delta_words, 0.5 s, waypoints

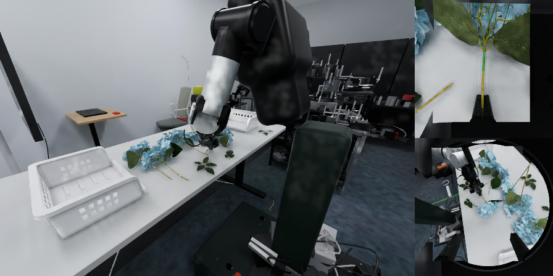R 230 131 1139, -52 74 -43, -56 9 83, 88. L 21 427 914, 23 85 48, 90 0 -43, 2. Camera 451, 0 37 93, 100 0 0

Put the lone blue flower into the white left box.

L left 3 up 22 near 4 tipaway 0 close 2
